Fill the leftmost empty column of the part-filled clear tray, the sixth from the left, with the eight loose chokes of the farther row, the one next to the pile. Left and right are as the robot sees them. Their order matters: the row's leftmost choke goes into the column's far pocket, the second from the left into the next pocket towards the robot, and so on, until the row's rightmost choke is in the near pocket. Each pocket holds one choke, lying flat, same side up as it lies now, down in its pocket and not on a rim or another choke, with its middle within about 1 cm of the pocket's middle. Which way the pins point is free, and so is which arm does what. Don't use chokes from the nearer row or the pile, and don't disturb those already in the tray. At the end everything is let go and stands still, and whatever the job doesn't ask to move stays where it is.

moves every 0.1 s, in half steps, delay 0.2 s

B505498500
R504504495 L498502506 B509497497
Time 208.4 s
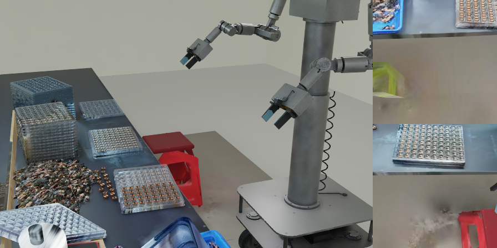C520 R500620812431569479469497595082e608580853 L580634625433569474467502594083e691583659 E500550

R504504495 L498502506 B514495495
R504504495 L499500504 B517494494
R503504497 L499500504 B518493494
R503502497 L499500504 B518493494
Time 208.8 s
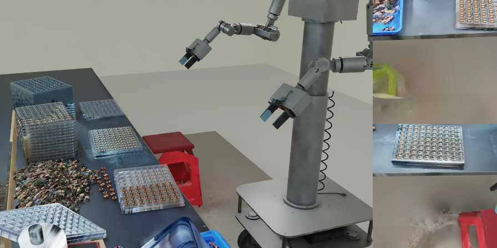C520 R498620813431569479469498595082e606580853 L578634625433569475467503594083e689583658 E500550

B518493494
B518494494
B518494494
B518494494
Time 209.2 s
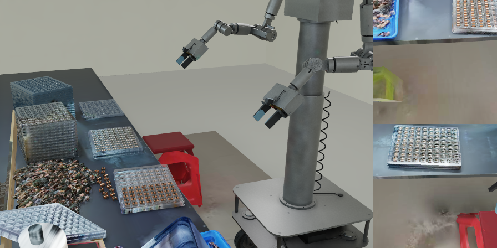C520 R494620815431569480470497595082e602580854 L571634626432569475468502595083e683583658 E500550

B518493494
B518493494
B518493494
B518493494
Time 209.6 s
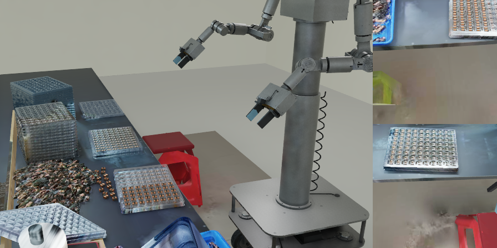C520 R489620817430569481471497596082e598580854 L564634627432569476469502595083e676583658 E500550

B517493494
B517493494
B517494494
B518494494
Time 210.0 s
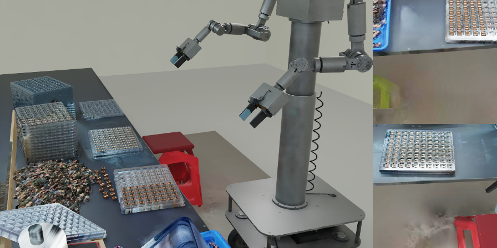C520 R485620819430569482472497596082e595580855 L558634628432569477471503596083e670583657 E500550

B518494494
B518493494
B518493494
B518493494
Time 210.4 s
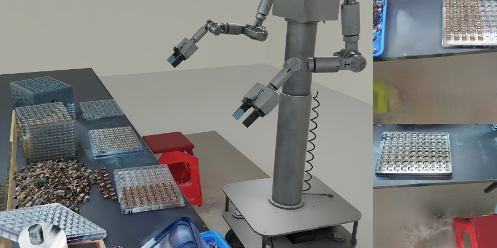C520 R481620820430569483473497596082e591580855 L551634629431569478472502596083e664583657 E500550

B518493494
B518493493
B518493493
B518494494
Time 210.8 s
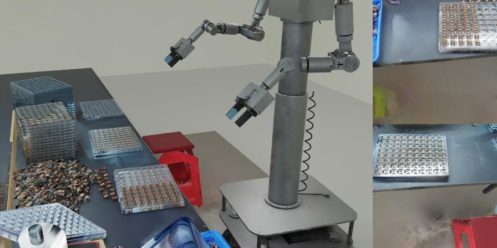C520 R477620823430569483475497597082e587580856 L545634630431569479473502596083e658583657 E500550

B518494494
B518494494
B518493494
B517493494
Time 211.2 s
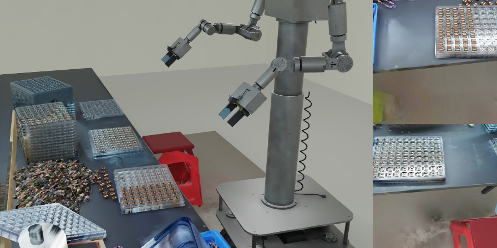C520 R473620825430569484476497597082e583580857 L538634632431569480474502597083e652583657 E500550

B517493494
B517493494
B518494494
B518494494
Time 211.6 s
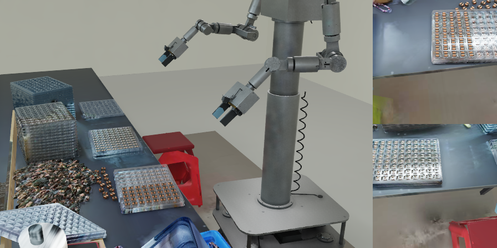C520 R468620827429569485477497597082e580580858 L532634633431569481475502597083e645583657 E500550

B518494494
B518493494
B518493494
B518493494
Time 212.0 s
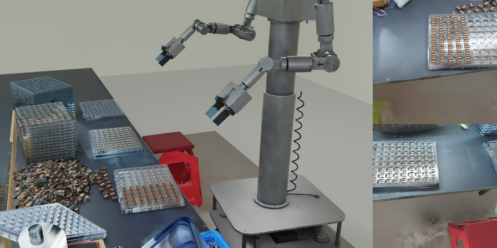C520 R465620829429569486478497598082e576580858 L526634634431569481476502597083e640583657 E500550

B518493494
B518493494
B518493494
B518494493
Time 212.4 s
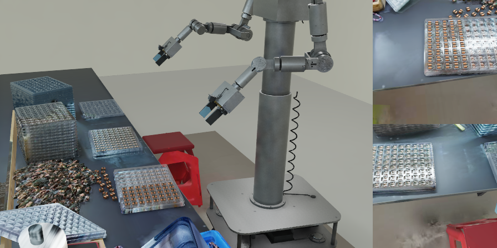C520 R460620831429569487479497598082e572580860 L519634636430569482478502597083e633583657 E500550

B518494493
B518494494
B518493494
B518493494
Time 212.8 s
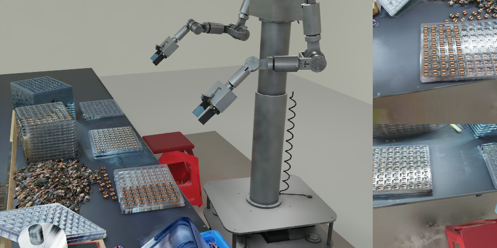C520 R456620834429569488481497598082e568580861 L512634638430569483479502598083e627583657 E500550

B518493494
B518493494
B518494494
B518494494
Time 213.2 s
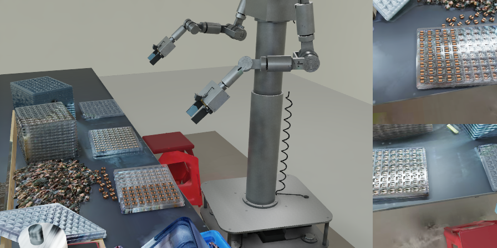C520 R452620836429569489482497598082e565580862 L506634640430569484480502598083e621583658 E500550

B518494494
B518493494
B518493494
B518493494
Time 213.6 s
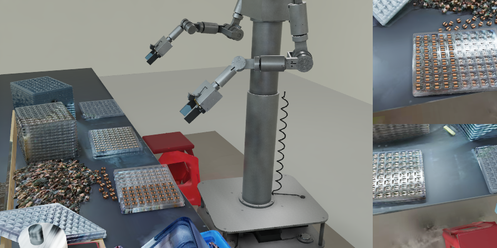C520 R448620839429569490483497599082e561580863 L500634641430569485481502598083e615583658 E500550

B518493494
B518494494
B518494494
B518494493
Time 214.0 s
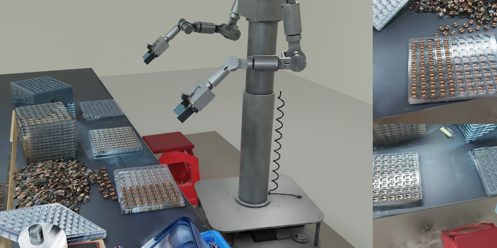C520 R444620841428569490484497599082e557580864 L493634643429569486482502598083e608583659 E500550

B517493493
B517493494
B518493494
B518494494
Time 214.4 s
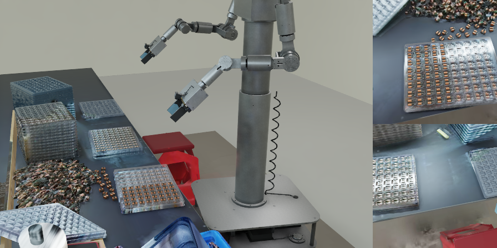C520 R440620844428569491485497599082e554580865 L487634645429569487484502599083e602583659 E500550

B518494494
B518494494
B518493494
B518493494
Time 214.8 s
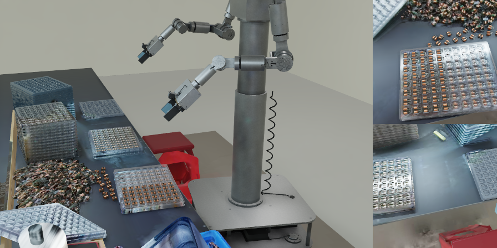C520 R436620846428569492487497599082e550580866 L481634647429569487485502599083e596583660 E500550

B518493494
B518493494
B518494494
B518494494
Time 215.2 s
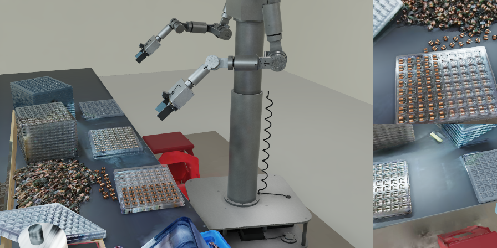C520 R433620849428569493488497599082e546580867 L474634649429569488486502599083e590583660 E500550

B518494494
B518493493
B518493493
B518493494
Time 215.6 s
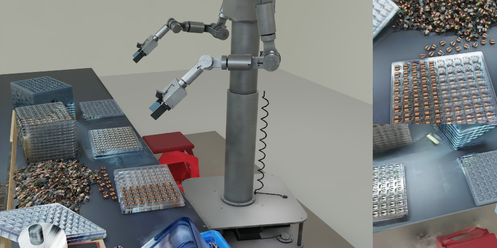C520 R429620851428569494489497599082e543580869 L468634651429569489487502599083e584583661 E500550

B518494494
B518494494
B518494494
B518493494
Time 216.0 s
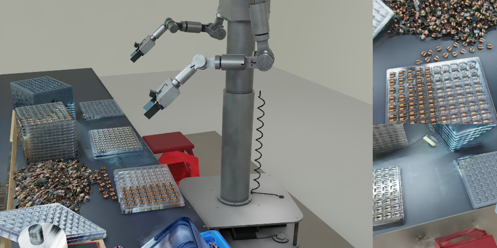C520 R425620854428569495490497599082e539580870 L462634654429569490488502599083e578583662 E500550

B518493494
B518493494
B518494494
B518494494
